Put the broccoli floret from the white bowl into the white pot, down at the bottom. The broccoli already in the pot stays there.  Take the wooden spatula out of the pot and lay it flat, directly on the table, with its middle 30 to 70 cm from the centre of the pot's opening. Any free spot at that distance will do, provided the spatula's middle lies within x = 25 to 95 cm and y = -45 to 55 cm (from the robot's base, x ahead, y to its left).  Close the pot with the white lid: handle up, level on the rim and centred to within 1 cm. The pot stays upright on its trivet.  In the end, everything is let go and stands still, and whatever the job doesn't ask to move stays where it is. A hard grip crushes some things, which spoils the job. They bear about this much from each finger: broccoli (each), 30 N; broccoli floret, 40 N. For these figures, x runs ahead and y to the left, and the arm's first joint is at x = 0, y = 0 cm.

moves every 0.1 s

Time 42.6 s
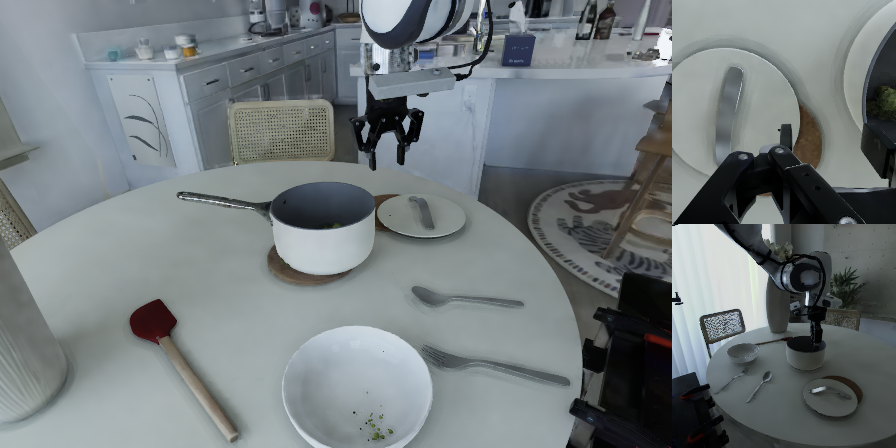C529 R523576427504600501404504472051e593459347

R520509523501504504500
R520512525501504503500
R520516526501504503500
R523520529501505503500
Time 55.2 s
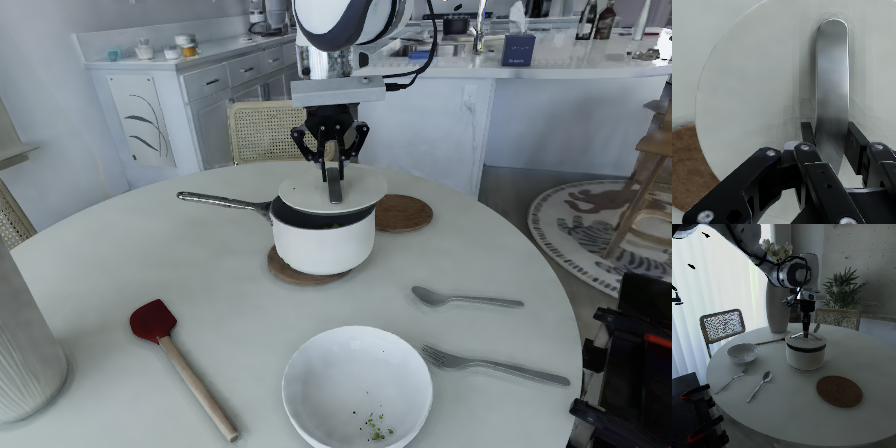C529 R495575412503600501401503489023e582464343

R482502500499500503490
R482502500
R484500502
R485499503
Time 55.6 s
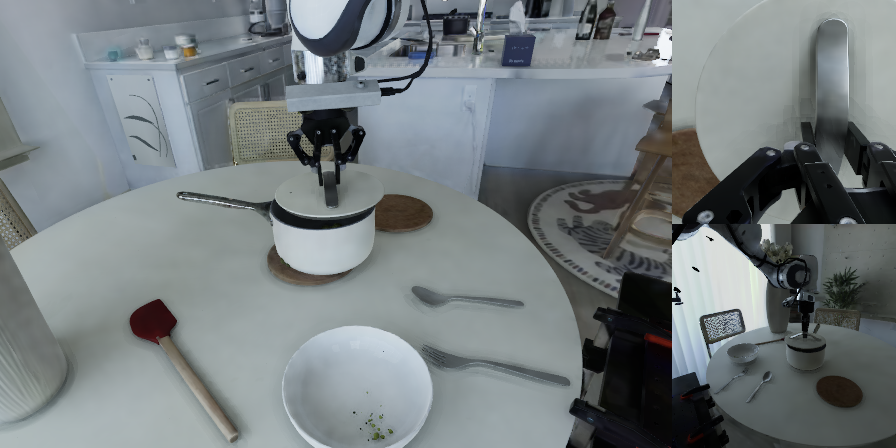C529 R494576411503600500401503489023e581465344

R486498504
R487497504
R488497503
R488497503
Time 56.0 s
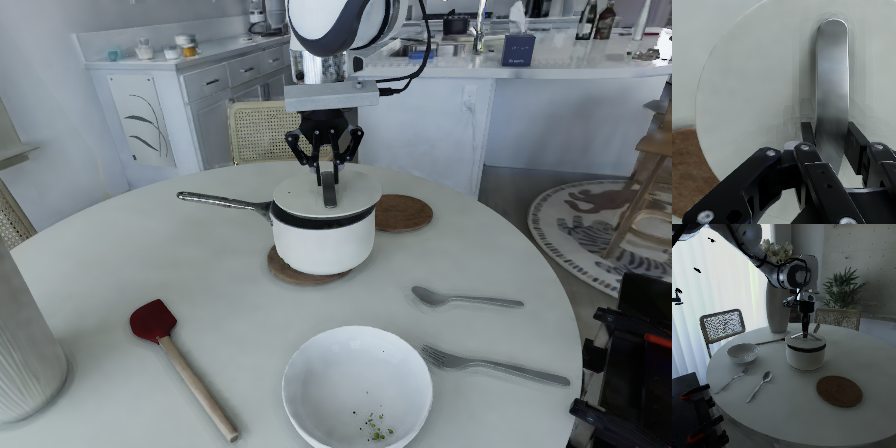C529 R493576411502600501401502489023e581466344

R490498503
R493499503
R496500502
R498501501
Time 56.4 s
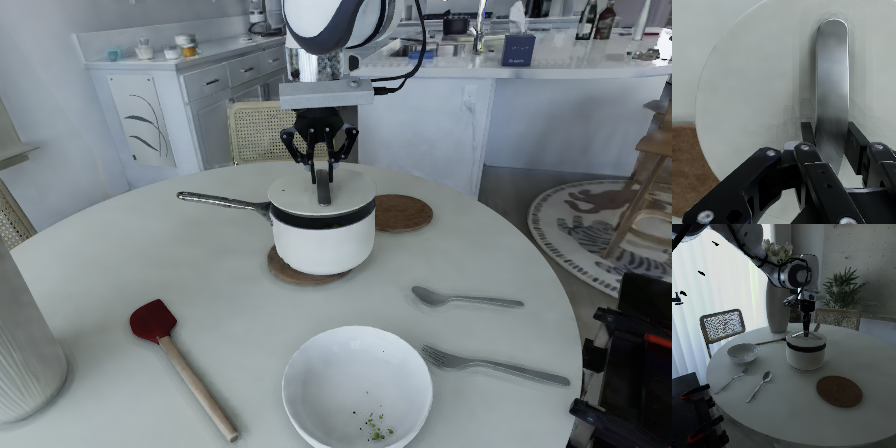C529 R491576412501600501401501488023e580467345

R500500500
hold
hold
hold
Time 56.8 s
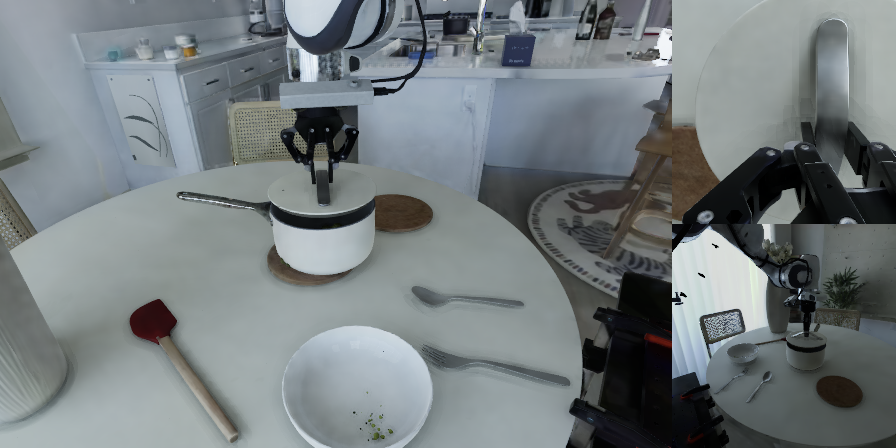C529 R490576412500600500401500489023e580467345

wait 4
R501504500
R501508500
R501511500
R501512500
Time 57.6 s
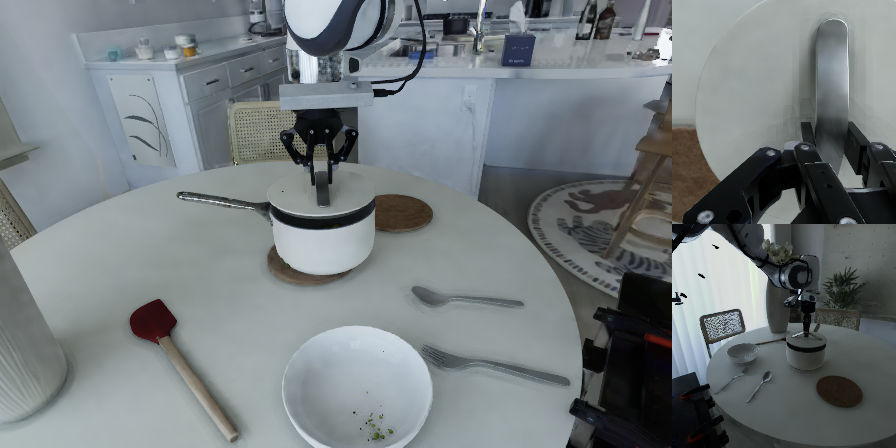C529 R490577412500600500401500489023e580467345

R501513500
R501513500
R501513500
R501513500
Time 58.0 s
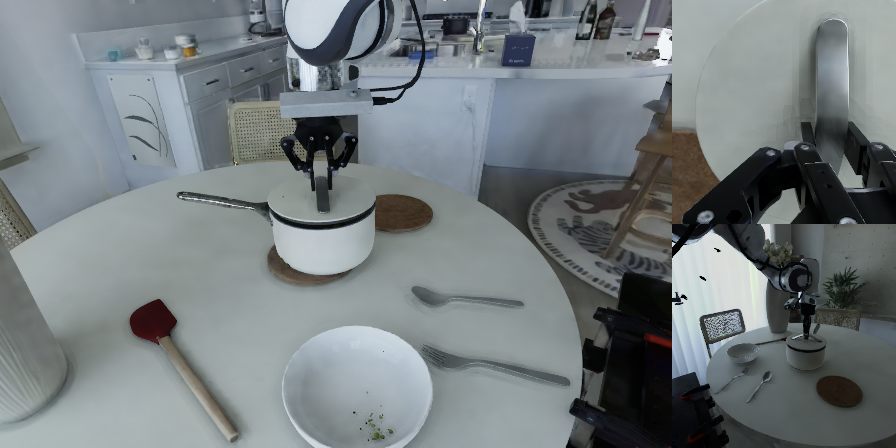C529 R490580412500600500401500489023e579468346

R501510500
R502507499
R502505499
R502503499
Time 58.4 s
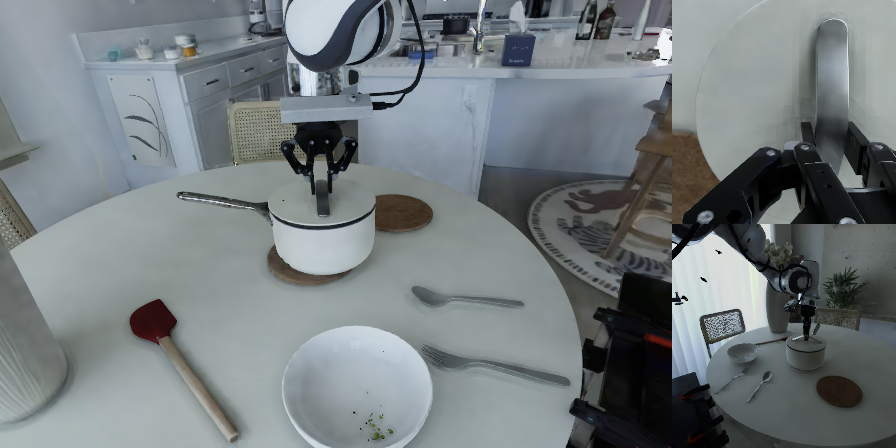C529 R490581412500600500401500489023e579469346

R502503499
R502503499
R502503499
R502502500
R502501500
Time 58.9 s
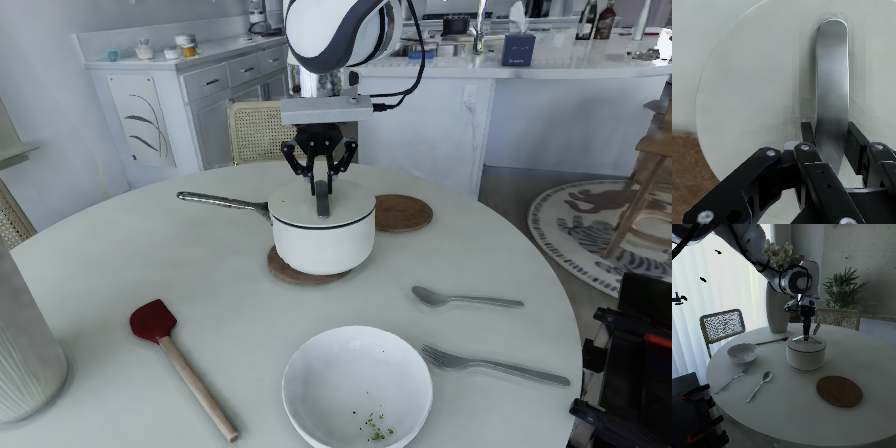C529 R490582412500600500401500489023e579469346

R502501500
R502501500
R502501500
R502501500
R502501500
R502501500
R502501500
R502501500
R502501500
R502501500500500499524
R502501500500500499524
R502501500500500499523
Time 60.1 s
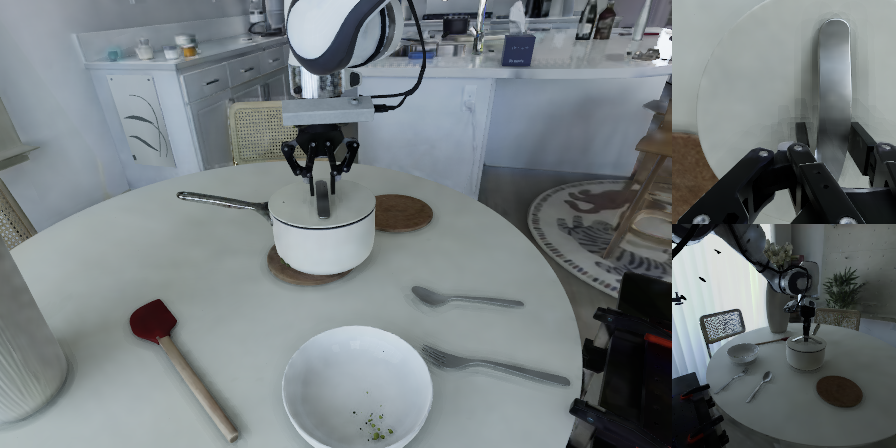C529 R491582412500600500401500489035e579469346

R500500499500500499516
R498499498500500500507
R497498498
R497498498
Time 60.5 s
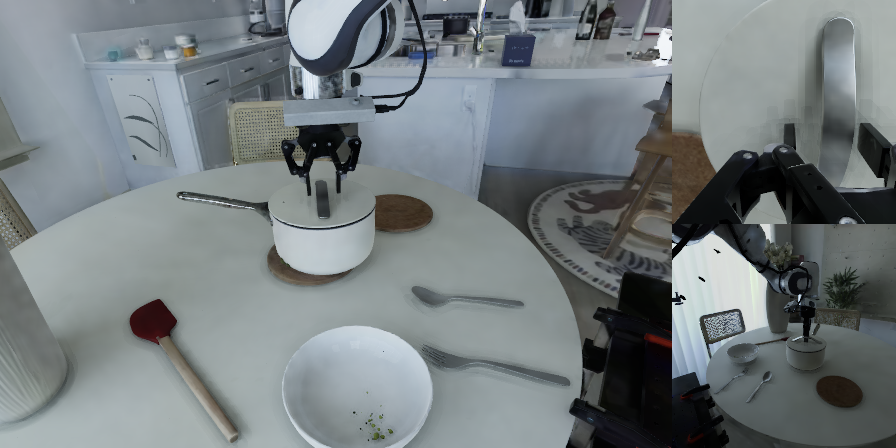C529 R491582412500600500401500488046e579469346

R498499499
hold
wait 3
R500487500
R500473500
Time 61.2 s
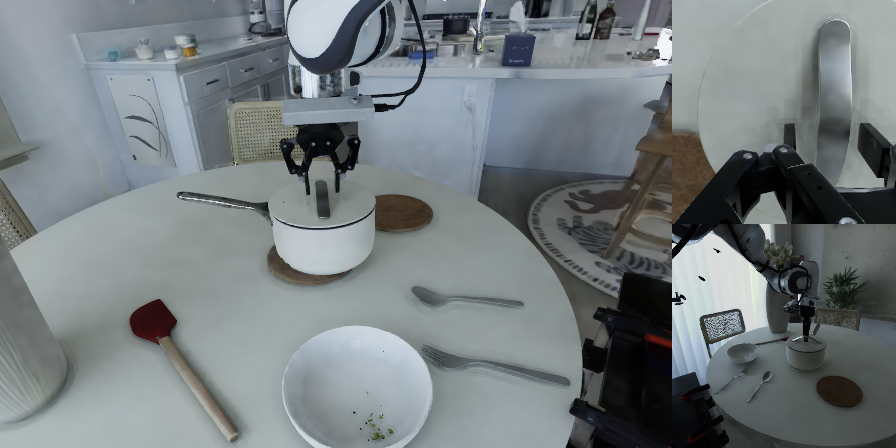C529 R490581412500600500401500488046e579468346

R500453500500500499527
R500438500500500499526
R500440499500500499535
R500449499500500500526
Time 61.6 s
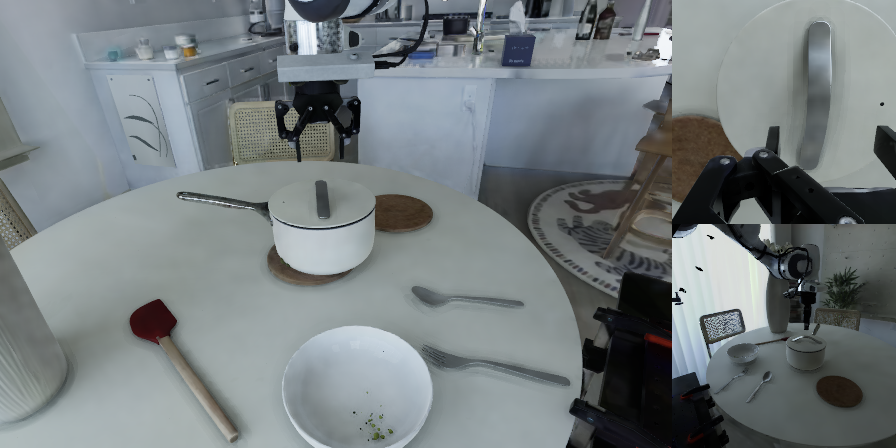C529 R490564412500600501401500488071e582464343

R501470499500500499517
R501488500499500499508
hold
R499504501
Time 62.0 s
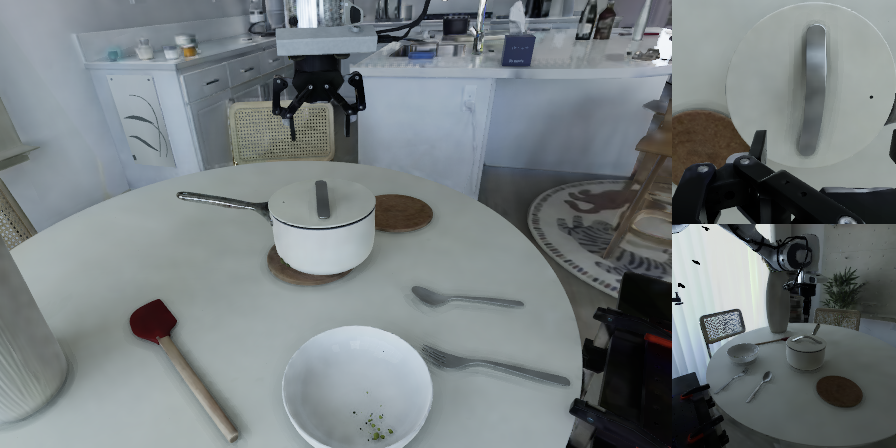C529 R491558412500600501401500488084e584461341

R499504502
R498504502
R498504502
R497503503
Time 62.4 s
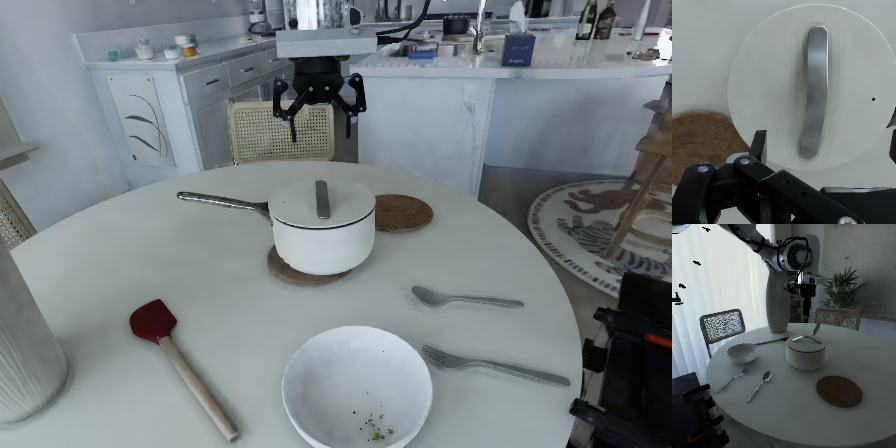C529 R491559411501600500401501488084e584462342

R497501503
R498500502
hold
hold
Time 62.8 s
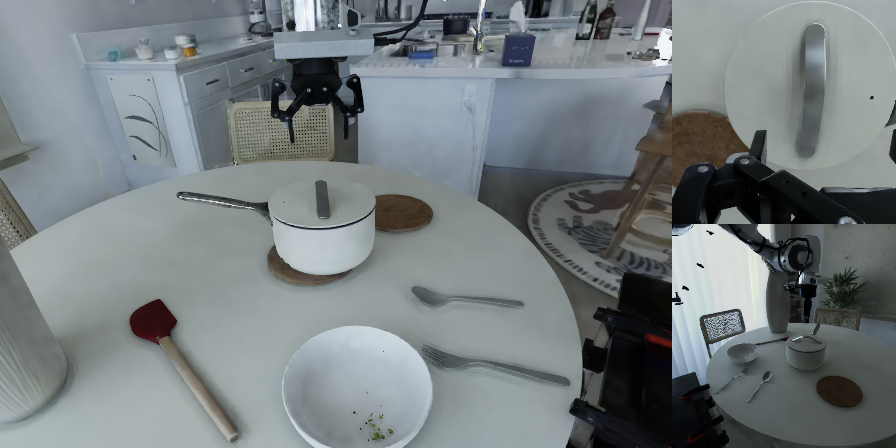C529 R490559412501600500401501488084e583463342

hold
hold
hold
hold
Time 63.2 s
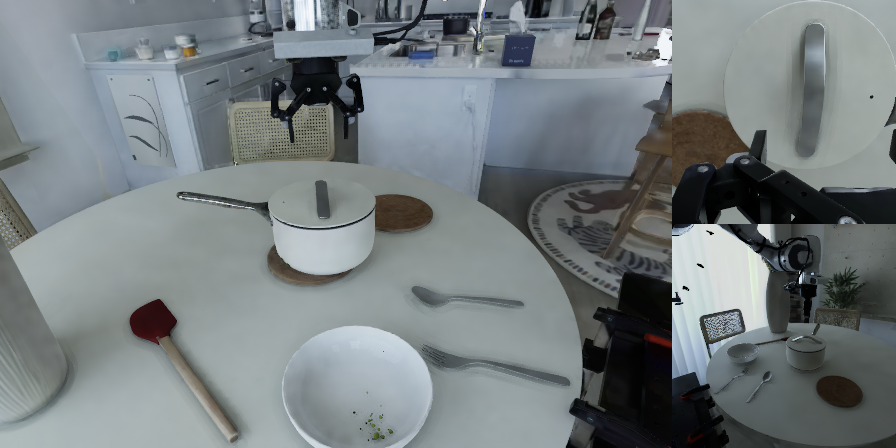C529 R490559412501600500401501488084e583463342

hold
hold
hold
hold
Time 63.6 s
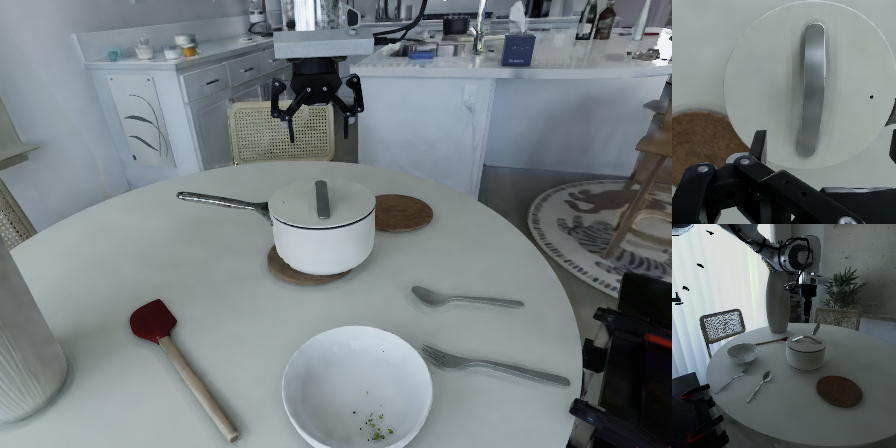C529 R490559412501600500401501488084e583463342

hold
hold
hold
hold
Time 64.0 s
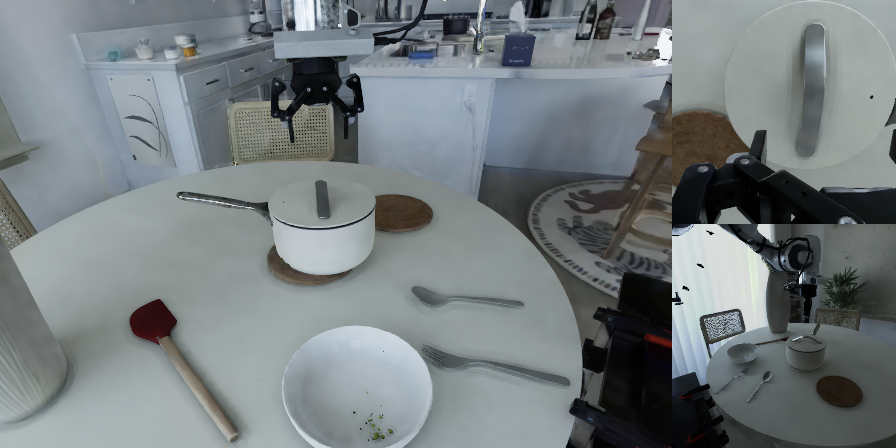C529 R490559412501600500401501488084e583463342

done
